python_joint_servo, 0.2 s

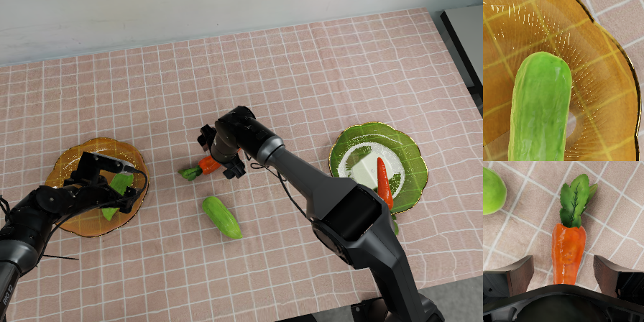R joints 32 136 -112 8 60 90, 426 -4 30, 9 19 -98, 87 46 17, 73. L joints 1 100 -58 -32 33 52, 386 234 79, 36 -25 -90, -48 -87 5, 97. Camera 153 3 767, 33 -8 -94, -20 -98 2
right.servo_j([0.555, 2.373, -1.955, 0.144, 1.053, 1.563])
right.gripper.move(0.073)
left.servo_j([0.013, 1.744, -1.021, -0.562, 0.573, 0.910])
left.gripper.move(0.097)

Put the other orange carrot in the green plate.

right.servo_j([0.559, 2.377, -1.949, 0.146, 1.033, 1.557])
right.gripper.move(0.068)
left.servo_j([-0.082, 1.687, -1.065, -0.360, 0.691, 0.454])
left.gripper.move(0.100)
